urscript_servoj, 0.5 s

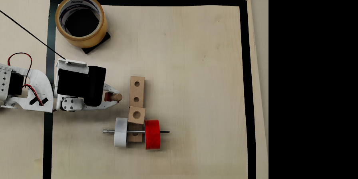R joints 5 -17 76 -40 -89, 242 -28 79, 95 -9 -31, 10 99 2, 11. Camera 286 -73 549, -1 14 -99, 100 1 -1
servoj([0.0931, -0.2947, 1.3300, -0.7067, -1.5492])
rq_move(230)

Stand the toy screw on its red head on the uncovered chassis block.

servoj([0.0193, 0.3164, 1.0721, -1.3194, -1.5376])
rq_move(255)
